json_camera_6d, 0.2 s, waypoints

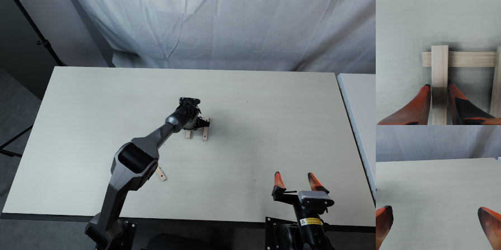R 344 168 685, 4 -75 66, 100 8 2, 99. L 6 3 932, 2 22 98, 99 13 -5, 18. Camera 872, -1 -41 -91
{"right": {"position": [0.344, 0.168, 0.685], "rotation": [0.070, -0.661, -0.747, 0.997, 0.078, 0.024], "gripper": 0.099}, "left": {"position": [0.006, 0.003, 0.932], "rotation": [0.135, -0.967, 0.216, 0.991, 0.127, -0.050], "gripper": 0.018}}

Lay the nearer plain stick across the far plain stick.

{"right": {"position": [0.344, 0.168, 0.685], "rotation": [0.070, -0.661, -0.747, 0.997, 0.078, 0.024], "gripper": 0.099}, "left": {"position": [0.006, 0.003, 0.932], "rotation": [0.133, -0.967, 0.215, 0.991, 0.125, -0.049], "gripper": 0.035}}
